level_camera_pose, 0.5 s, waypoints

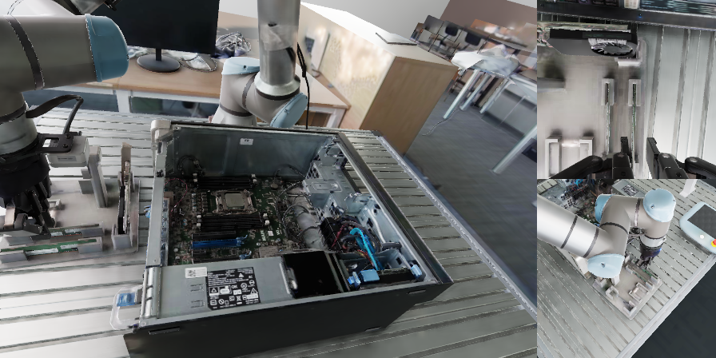R -278 421 283, 0 100 0, 30 0 -95, 20. Camera 505, 14 64 75, 98 -22 0
R431605321500600500530500405020

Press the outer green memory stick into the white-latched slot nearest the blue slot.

R431619321500600500530500405020
